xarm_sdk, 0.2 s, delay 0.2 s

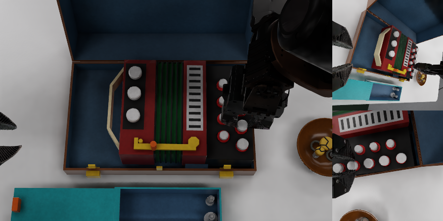R 438 -112 76, 1 0 -100, -13 -99 0, 18. L 380 248 154, 24 -70 -68, -95 -32 0, 29. Camera 159 0 861, 36 2 -93, 3 -100 -1
right.set_servo_cartesian([438.4, -111.6, 76.0, -179.9, -0.3, -7.7])
right.set_gripper_position(162)
left.set_servo_cartesian([379.7, 248.1, 153.9, -179.8, -47.3, -71.6])
left.set_gripper_position(260)

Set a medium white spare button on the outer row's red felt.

right.set_servo_cartesian([438.4, -111.7, 75.4, -179.9, -0.3, -24.5])
right.set_gripper_position(50)
left.set_servo_cartesian([379.8, 247.9, 154.2, -179.8, -47.3, -71.7])
left.set_gripper_position(267)
